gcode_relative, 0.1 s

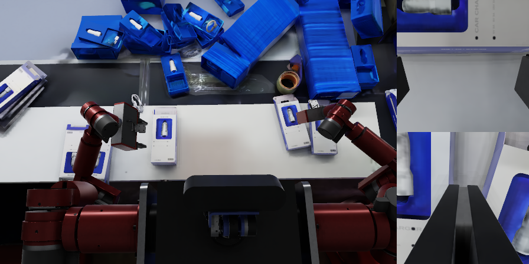R 421 -369 55, 23 10 -97, 19 -98 -5, 0. L 341 269 100, 0 -40 -91, -100 1 0, 78. Camera -16 48 1285, 29 1 -96, -1 -100 -1

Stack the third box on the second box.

T1 G91 G1 X-0.4 Y-0.1 Z-1.0
